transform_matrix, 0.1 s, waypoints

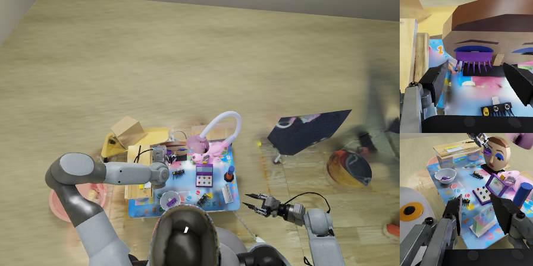R 251 -239 229, 43 82 -37, 89 -46 0, 37. L 542 141 121, 62 0 -79, 1 -100 0, 70. Camera 42 -32 1288, 47 -2 -88, -7 -100 -1
right matrix: 0.171 0.886 0.430 0.251 0.329 -0.463 0.823 -0.239 0.929 0.001 -0.371 0.229; gripper: 0.037
left matrix: 0.787 0.006 0.617 0.542 0.003 -1.000 0.005 0.141 0.617 -0.002 -0.787 0.121; gripper: 0.070

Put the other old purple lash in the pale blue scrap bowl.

right matrix: 0.172 0.886 0.430 0.251 0.329 -0.463 0.823 -0.239 0.929 0.000 -0.371 0.229; gripper: 0.036
left matrix: 0.787 0.005 0.617 0.548 0.002 -1.000 0.006 0.142 0.617 -0.003 -0.787 0.115; gripper: 0.071
